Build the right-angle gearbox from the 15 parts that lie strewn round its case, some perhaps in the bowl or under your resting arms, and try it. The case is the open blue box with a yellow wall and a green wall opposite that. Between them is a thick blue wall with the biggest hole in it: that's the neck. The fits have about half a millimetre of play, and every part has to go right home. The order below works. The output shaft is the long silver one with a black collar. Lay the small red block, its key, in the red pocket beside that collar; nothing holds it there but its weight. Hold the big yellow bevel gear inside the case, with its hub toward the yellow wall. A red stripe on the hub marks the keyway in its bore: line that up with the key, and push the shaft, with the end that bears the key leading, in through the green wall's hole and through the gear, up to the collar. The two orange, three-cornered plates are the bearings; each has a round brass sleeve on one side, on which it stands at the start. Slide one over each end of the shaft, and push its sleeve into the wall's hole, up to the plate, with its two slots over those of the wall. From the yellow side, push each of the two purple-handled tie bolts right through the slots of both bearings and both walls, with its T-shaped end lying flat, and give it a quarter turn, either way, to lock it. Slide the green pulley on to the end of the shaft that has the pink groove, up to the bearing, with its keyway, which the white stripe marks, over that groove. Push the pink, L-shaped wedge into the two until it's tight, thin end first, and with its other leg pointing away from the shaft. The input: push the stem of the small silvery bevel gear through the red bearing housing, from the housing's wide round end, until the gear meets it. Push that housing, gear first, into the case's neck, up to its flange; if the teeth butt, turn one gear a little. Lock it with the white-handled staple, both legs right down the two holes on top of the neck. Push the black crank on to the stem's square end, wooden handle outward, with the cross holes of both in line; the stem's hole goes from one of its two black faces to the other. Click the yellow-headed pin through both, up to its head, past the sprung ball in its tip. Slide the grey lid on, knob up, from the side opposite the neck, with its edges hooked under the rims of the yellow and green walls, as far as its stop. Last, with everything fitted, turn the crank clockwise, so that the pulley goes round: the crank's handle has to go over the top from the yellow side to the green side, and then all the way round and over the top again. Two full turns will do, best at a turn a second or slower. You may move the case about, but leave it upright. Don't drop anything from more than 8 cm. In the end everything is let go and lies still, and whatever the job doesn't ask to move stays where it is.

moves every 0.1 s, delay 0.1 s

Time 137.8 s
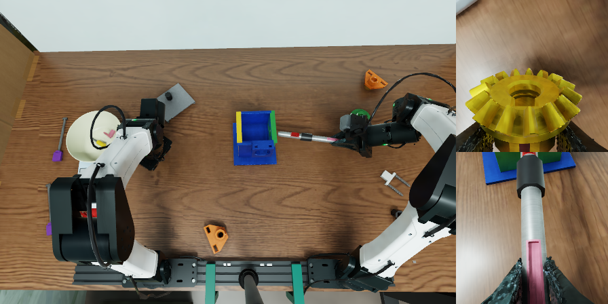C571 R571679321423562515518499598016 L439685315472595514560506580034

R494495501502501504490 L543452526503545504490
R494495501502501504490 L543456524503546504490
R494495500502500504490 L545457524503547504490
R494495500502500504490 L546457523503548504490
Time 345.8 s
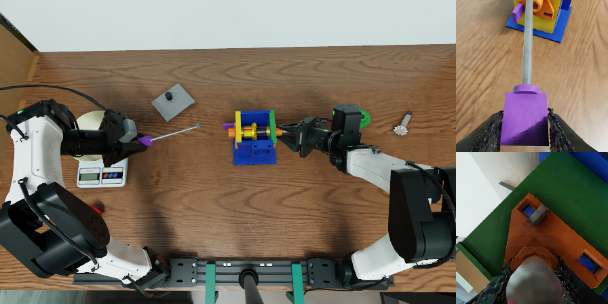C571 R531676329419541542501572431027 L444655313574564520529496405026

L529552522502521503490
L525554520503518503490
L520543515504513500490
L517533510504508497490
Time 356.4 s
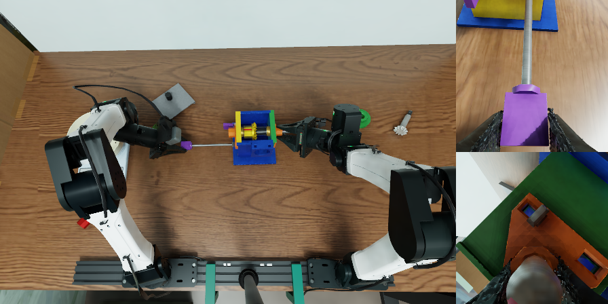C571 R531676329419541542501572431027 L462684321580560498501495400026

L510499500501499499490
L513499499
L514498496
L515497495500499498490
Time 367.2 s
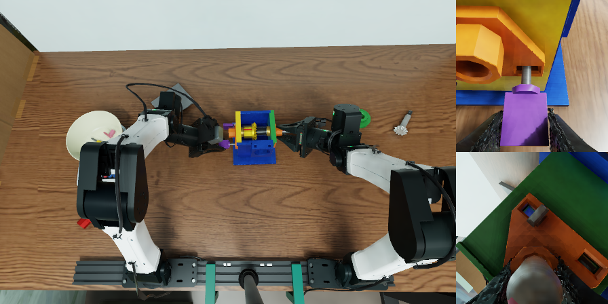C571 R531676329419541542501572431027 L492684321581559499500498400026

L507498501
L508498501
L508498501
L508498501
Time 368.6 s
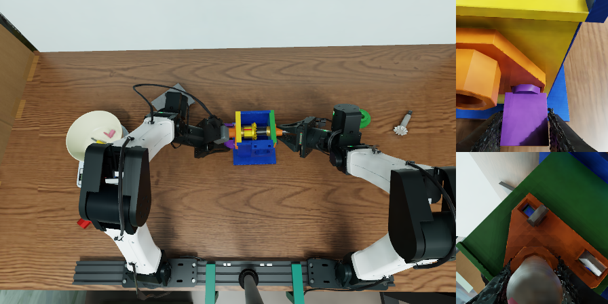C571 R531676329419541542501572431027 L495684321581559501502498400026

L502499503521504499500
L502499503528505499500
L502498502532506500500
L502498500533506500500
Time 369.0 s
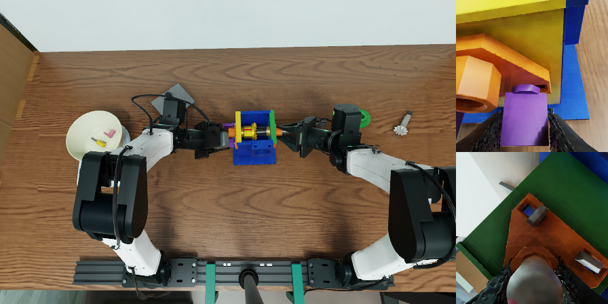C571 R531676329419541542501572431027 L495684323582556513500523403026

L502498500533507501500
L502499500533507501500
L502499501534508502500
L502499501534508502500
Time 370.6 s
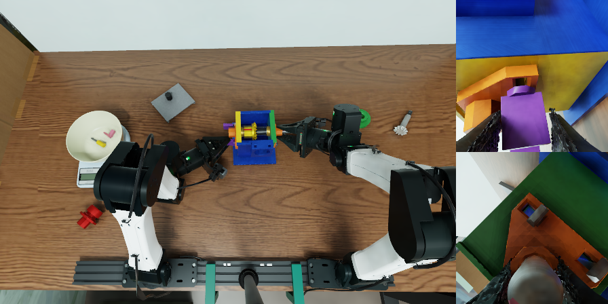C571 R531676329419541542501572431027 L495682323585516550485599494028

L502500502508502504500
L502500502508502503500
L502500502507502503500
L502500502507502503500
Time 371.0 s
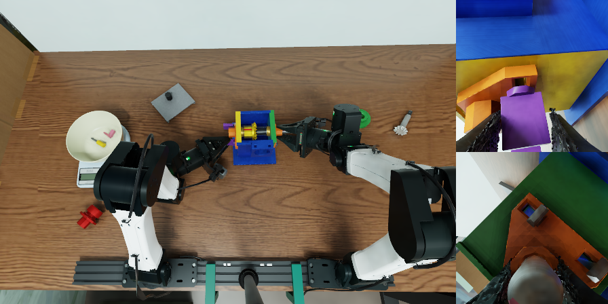C571 R531676329419541542501572431027 L495682323585516550484599495028

R500500500500500500514 L502500502505501502514
R500500500500500500510 L502500501504501502511
R501501501500501499513 L500501502501500500516
R500501501500501499508 L498500504499498500510
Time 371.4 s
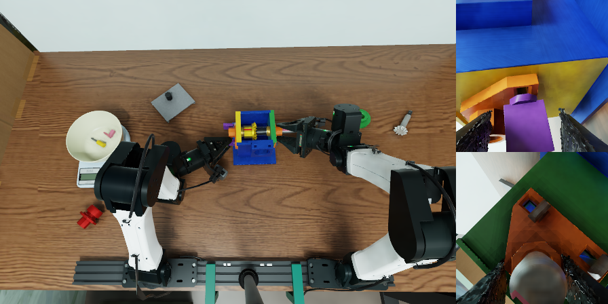C571 R531675328418540541501572431041 L497682322587516547483599499044

R502501501500501499505 L496501506499496500505
R503501500 L495502507499496500500
R514499498 L494504506498496500500
R524496495 L493504505498496500500
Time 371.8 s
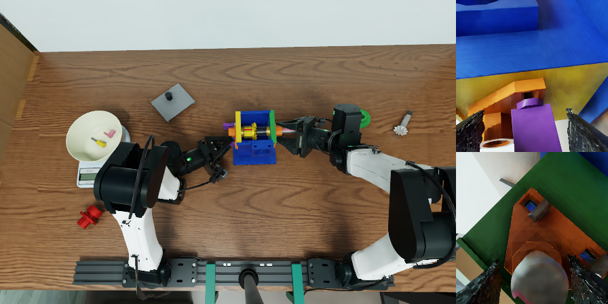C571 R531675328418540540501572431046 L497681322587515547483599500049

R536495491500502496500 L483502500498495500500
R546495492501504492500 L474501495498495500500
R554500490501505479507 L467486495496493500500
R559504490501506468507 L465472499494490499500
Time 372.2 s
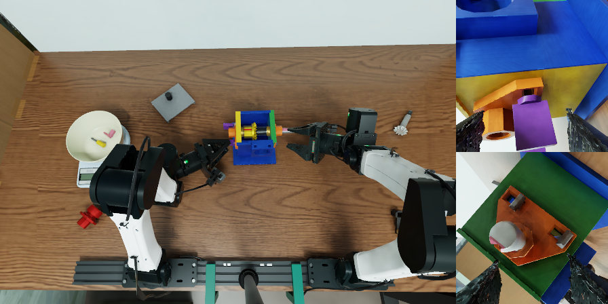C571 R542675320419547536502563422049 L492680319587517547484599495049

R564507499503507457509 L457461506488483498500
R568512507501508451506 L448463511481475496500
R570517513497509448505 L440470515475469494500
R572519517494511446500 L436478518472465494500
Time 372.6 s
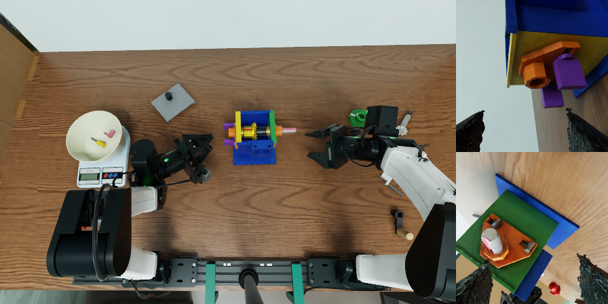C571 R554675317438570536518557420058 L481668318580522555488597478049

R574519523492512445500 L433485521471463494500
R575521526489513445500 L430481527474462496500
R576524531486513446500 L428482527474462497500
R578522535485514446500 L426484526473462497500
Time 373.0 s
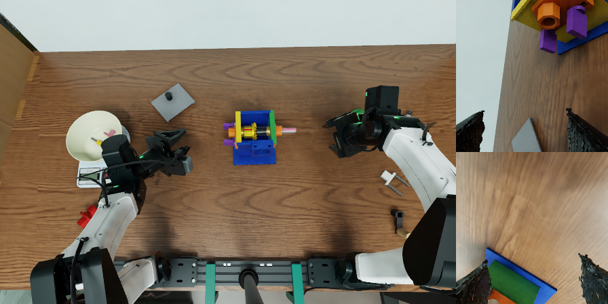C571 R570678325479592534535540415060 L464663319563540566508582443049

R579516542487513447500 L425487524473462498500
R579512544488513449500 L425488522473463498500
R568507536490511458500 L424494521471463498500
R556504525492509466500 L423500519469463498500
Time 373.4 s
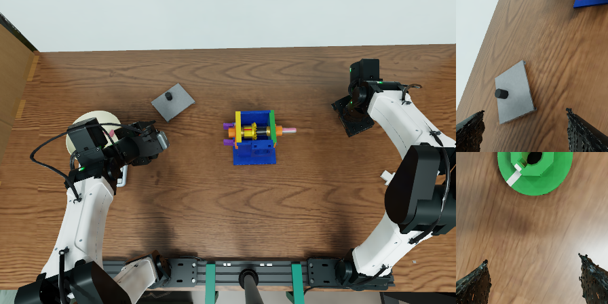C571 R588684341522595523538513408060 L446658323543560567534558426049

R540500512495506476500 L422503517469462498500
R529500504496505482500 L422504515469463499500
R522501498496504486500 L422508513468463499500
R519503496495503489500 L421511512468463500500
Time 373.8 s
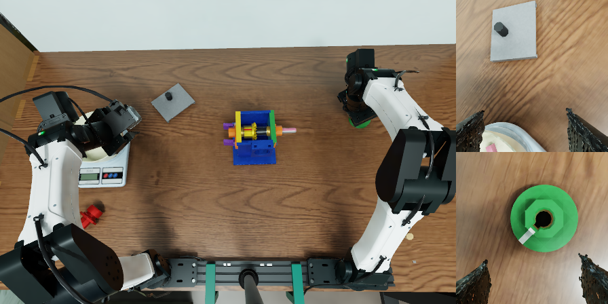C571 R596683347539590520536505407060 L425657327527582550565523428049

R517505495495503490500 L423521510469464500500
R516505496495503491500 L424530508469465500500
R516505496496503491500 L439538505476472502500
R515505496496503491500 L453542502483480503500
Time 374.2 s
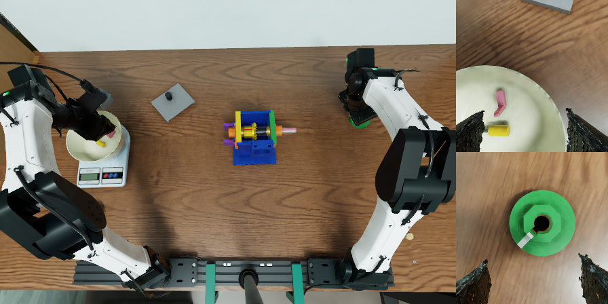C571 R596683346539590519535504407060 L408661331520593532584502445049

R515505496496503491500 L470530497489487504500
R515505496496503491500 L476517497493492504500
R515505496496503491500 L479510497495494504500
R515505496496503491500 L480509498496495504500
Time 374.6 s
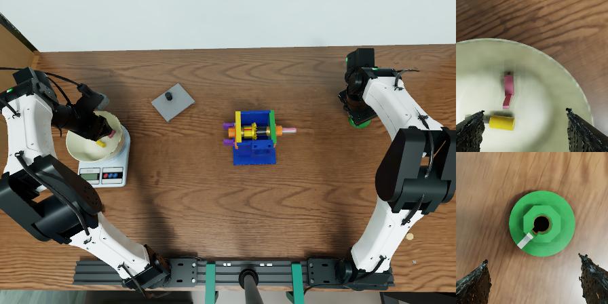C571 R597683346540590519535504407060 L404668331517595526589496454049

R515505496496503492500 L481509497496496504500
R513504496496502493500 L481510497496496504500
R511501497498502494500 L481510497496496504500
R510498499499502494500 L482510497496496504500
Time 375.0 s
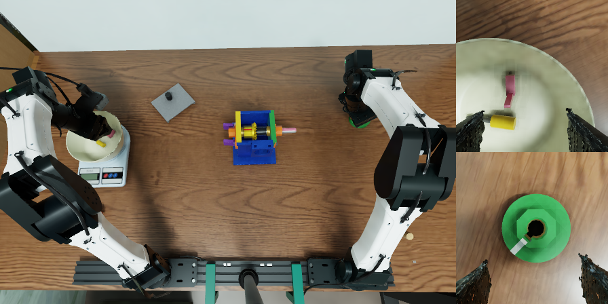C571 R598685346542589516535500406060 L404668331517595526589496455049

R510499499499502495500 L482510497496497504500
R509499499499502495500 L482510497496497504500
R509499498499501495500 L482510497496497504500
R509500498499501495500 L482510497496497504500
R508500498499501496500 L482510497496497504500
R508500498499501496500 L482510497496497504500
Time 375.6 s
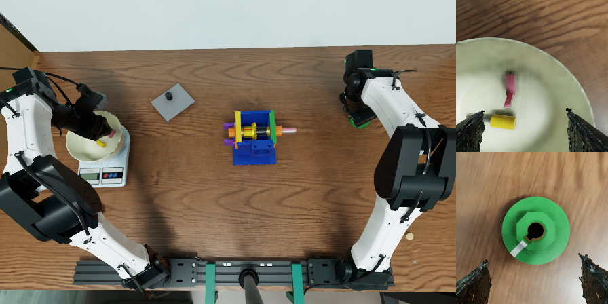C571 R598684346543589516535500406060 L403668331516595525589497455049

R508500498499501496500 L484509498496497503500
R508500498499501496500 L490506499497498502500
R508500498499501496500 L495503499
R508500498499501496500 L498500500
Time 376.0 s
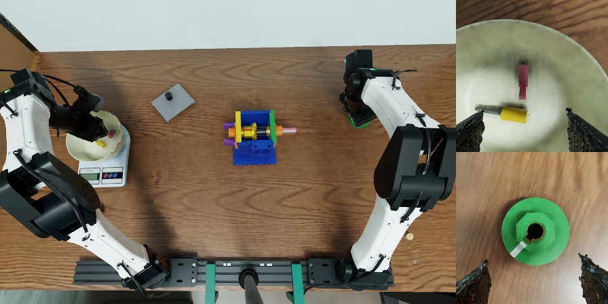C571 R598684346544588516535500406060 L399670330513596523590498457049

R506501498499501497500
R504501499
R503502499
R502502499
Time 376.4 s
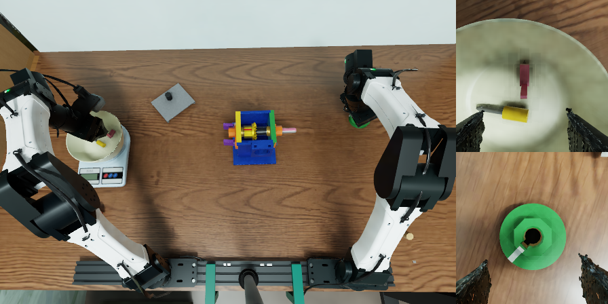C571 R599684346546587516534499406060 L399670330513597523590498457049

R502502499
R502502499
R501502499
R501502499
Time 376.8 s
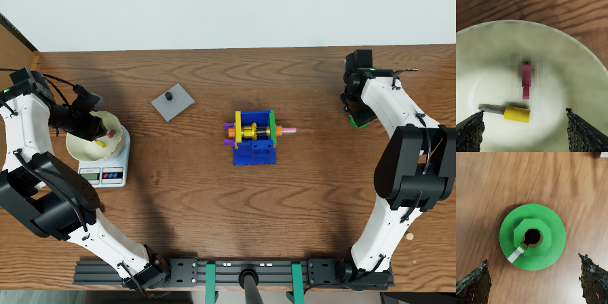C571 R599684346546587516534499406060 L399670331512597523591498457049

R502502499
R502502499
R503507501499501499512
R505513503500502499512
R507517504500503499510
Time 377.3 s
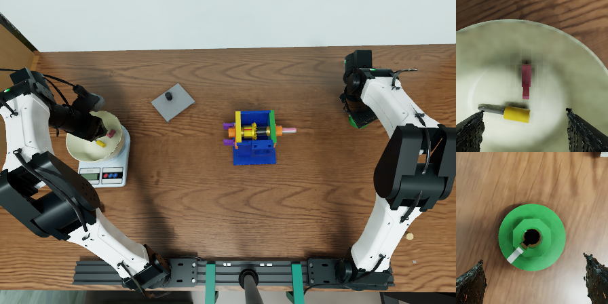C571 R600685346546587515534498406069 L399670331512597523591498458049

R508516504500503499505
R509513502
R509509503501503500500
R510507502501503500500
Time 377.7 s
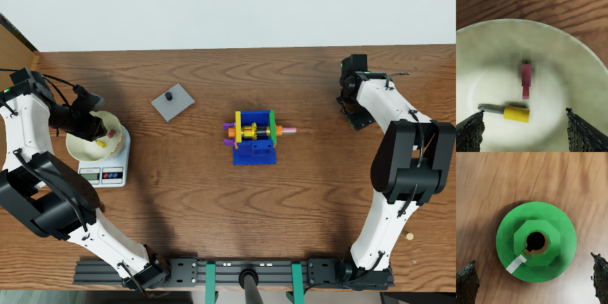C571 R600690347547587514534497406076 L399670330513597523591498458049

R510508502
R510508502
R509508501
R508506501
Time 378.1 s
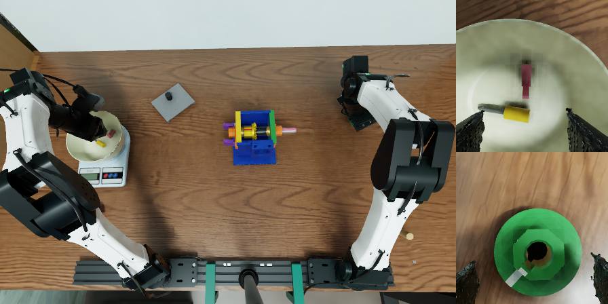C571 R602692348547587514533498405076 L399670330513597523591498458049

R507505500
R506505499
R506503499
R505503499
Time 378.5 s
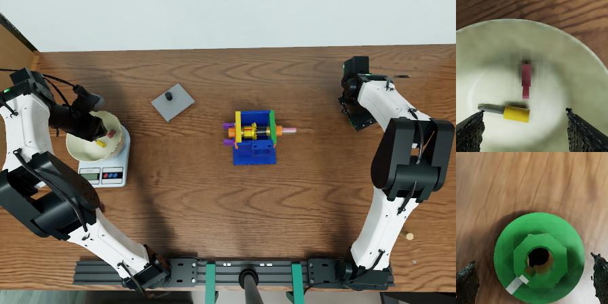C571 R602693348547587515532498405076 L399670330513597523591498458049

R505503499
R505503499
R505503499
R505503499
R505503499
R504502499
R502501500
hold
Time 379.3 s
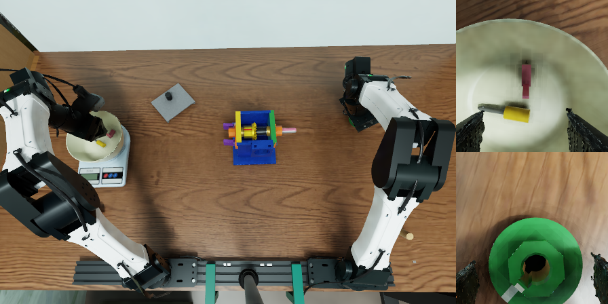C571 R604694347547587514531498405076 L399670330513597523591498458049

hold
hold
R500500500501500500460
R500500500501500500460
R500501498500500500460
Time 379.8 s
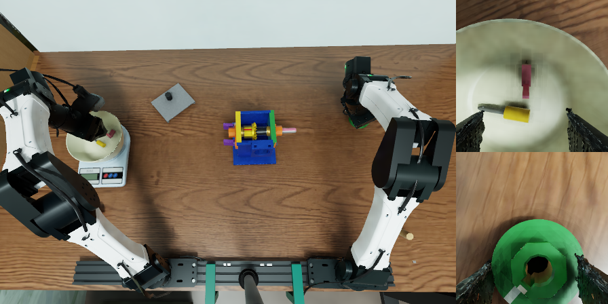C571 R604693348547587515531499405046 L399670330513597523591498458049

R500501497499500500464
R500501497499500500468
R500501497499500500468
R500501497499500500468
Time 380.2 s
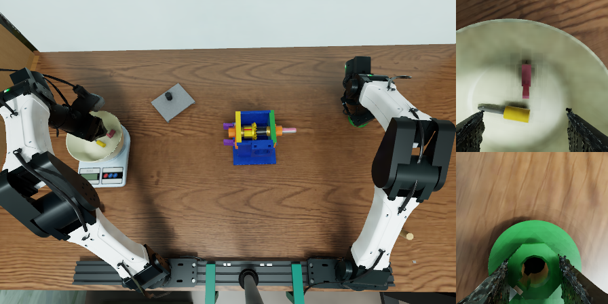C571 R604693348547587515531499405034 L399670330513597523591498458049

R500501497
R500501497
R500501497
R500501497
R500501497
R500501498
R500501498
R500501498
R500501498
R500501498
R500501498
R500501498
R500501498
R500501498
R500501498
R500501498
R500501498
R500494498
R499487498
R494478498502498505490
R489469499504497511490
R477467498509494523490
R466466498514492533490
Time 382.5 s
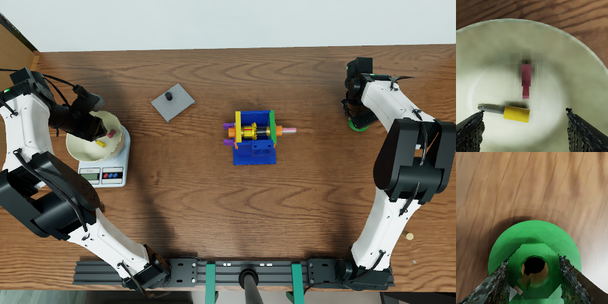C571 R602692344542590511532496406034 L399670330513597523591498458049

R457468498517490540490
R452471499518489544490
R447473498517487546490
R445473498517486547490
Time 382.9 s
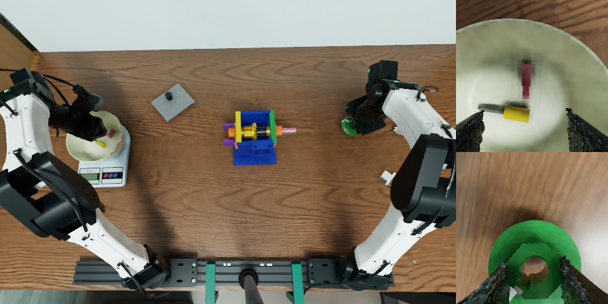C571 R592688337501598522534520408034 L399670330513597523591498458049

R444469499518486547490
R444466499519486548490
R444463499520486548490
R445460498521487548490
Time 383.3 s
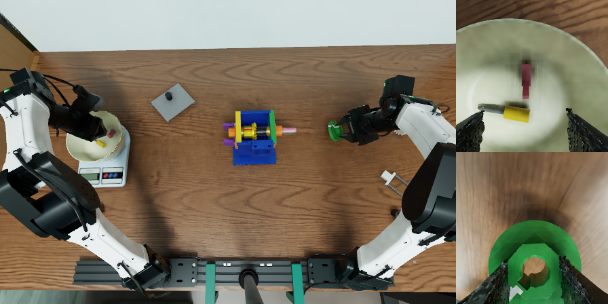C571 R580688333462588528528540413034 L399670330513597523591498458049

R446458496521487548490
R448456494521487548490
R452459497519489541490
R455466498516491534490
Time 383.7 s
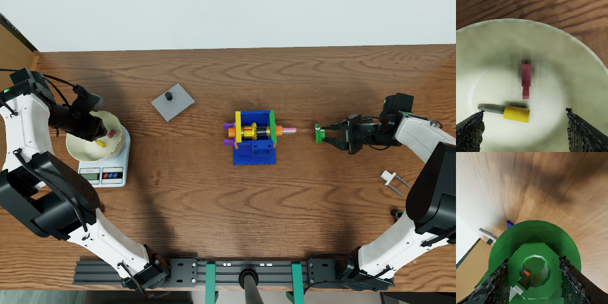C571 R566684329427560534513560421034 L399670330513597523591498458049

R463475500510493524490
R468481500505495517490
R477483502503496512490
R483485501501497509490
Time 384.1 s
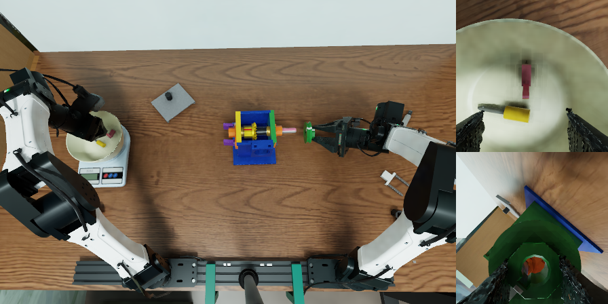C571 R558681329417542536504570428034 L399670330513597523591498458049

R488484503502497507490
R489484504504497506490
R490484504505497506490
R490484504504497505490
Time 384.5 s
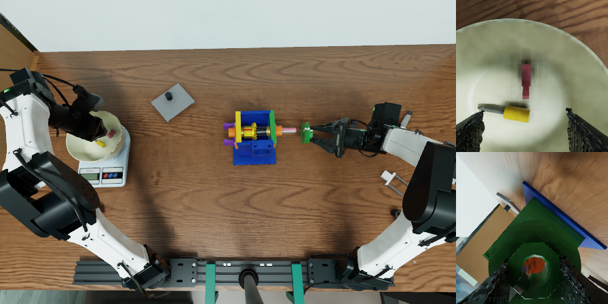C571 R557681328416540536502568427034 L399670330513597523591498458049

R490484503504497505490
R491484504504497505490
R491484504505496505490
R491483504505496505490
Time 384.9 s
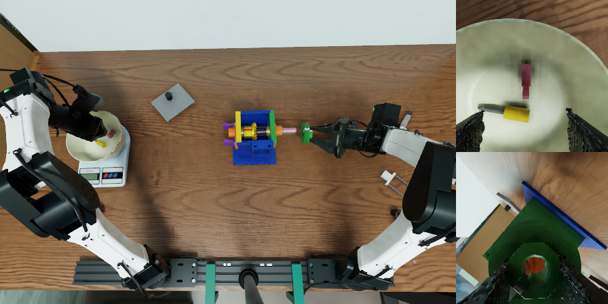C571 R556681328416540535502568426034 L399670330513597523591498458049

R491483505505496505490
R491483505505496505490
R491483505506496505490
R491483505506496505490
R491483505506496504490
R491484505506497504490
R491484505506497504490
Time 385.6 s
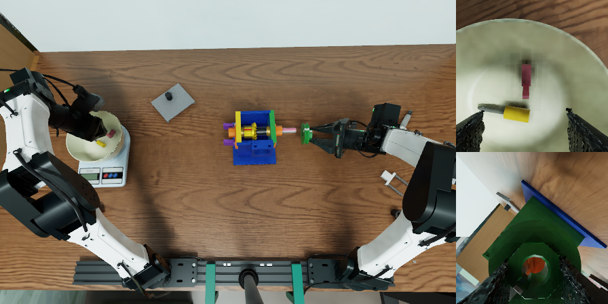C571 R556681328415540535501568426034 L399670330513597523591498458049

R491484505505496504490
R491483505505496505490
R491483505505496504490
R492483506506496504490
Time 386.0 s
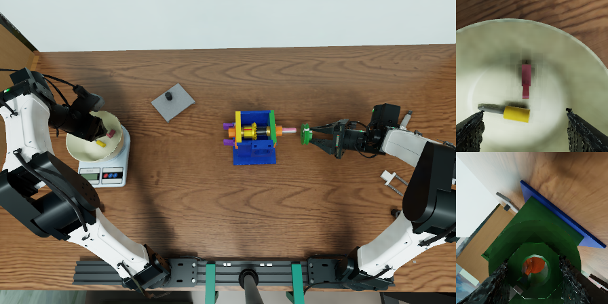C571 R556681328415540535501567426034 L399670330513597523591498458049

R492482507506496504490
R492482507506496504490
R492482507507496504490
R492482508507497504490
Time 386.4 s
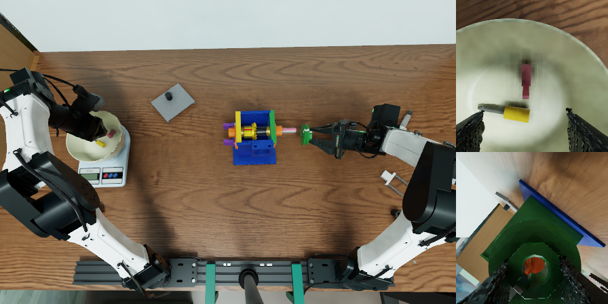C571 R556682327415540535501567425034 L399670330513597523591498458049

R492482508507497504490
R492482507506497504490
R491483506505496504490
R491483506505496504490
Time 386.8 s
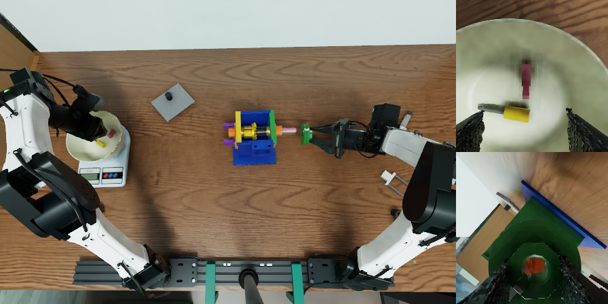C571 R556681328415540535501567426034 L399670330513597523591498458049

R492485504505497505490
R492487503504497505490
R492489501503497505490
R492489500503497505490
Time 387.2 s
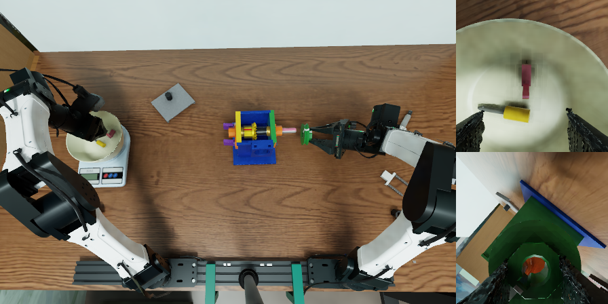C571 R556682328415540535501567426034 L399670330513597523591498458049

R493489501503497505490
R493488502504497505490
R493487503504497505490
R493487503504497505490
R493487503504497505490
R493487503504497505490
R493487503504497505490
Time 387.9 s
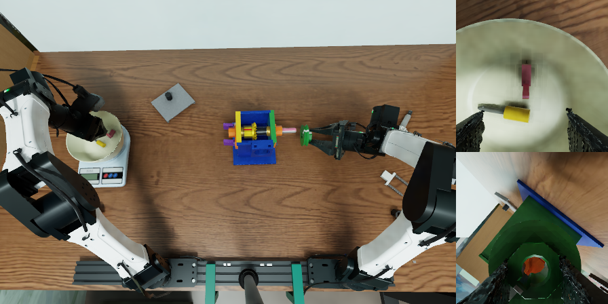C571 R556682327415540535501567425034 L399670330513597523591498458049

R494488503504498504490
R495491504503498503490
R497493504503499501490
R498494504
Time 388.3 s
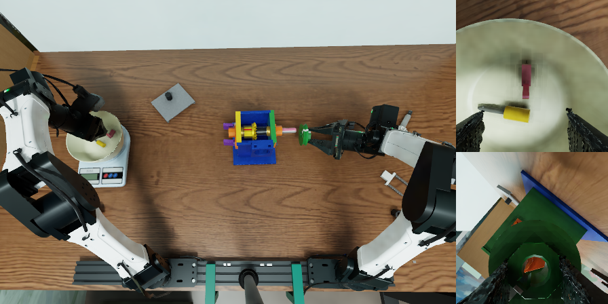C571 R555680327413537534500568426034 L399670330513597523591498458049

R498495504
R498495503
R499495503
R499495503
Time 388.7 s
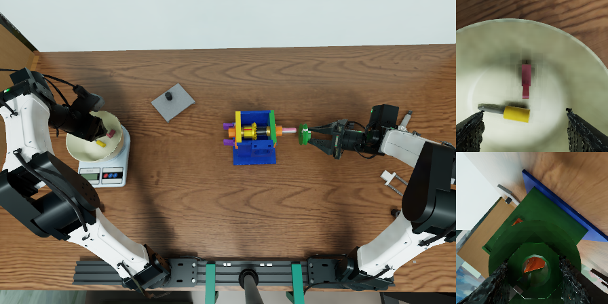C571 R554680327413536534500568427034 L399670330513597523591498458049

R499495503
R499495503
R499495503
R499495503
R499495503
R500496503
R500496502
R501496502
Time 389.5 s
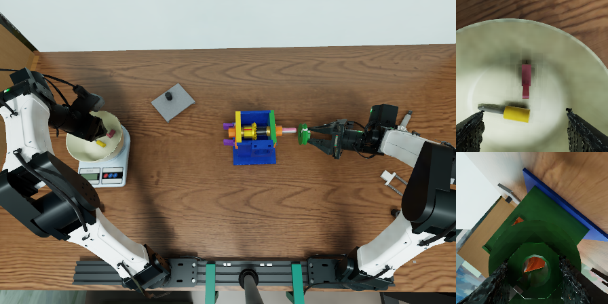C571 R554680327413536534500568427034 L399670330513597523591498458049

R501496502
R501496502
R498493503503499500490
R496491505504499499490
R494488506505499499490
R494487506506499499490
R496487504505500499490
R498490502
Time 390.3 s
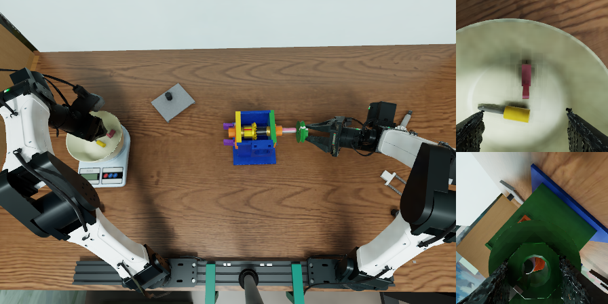C571 R552678329413535534501572431034 L399670330513597523591498458049

R499494500
R499497499
R499497499
R499497498
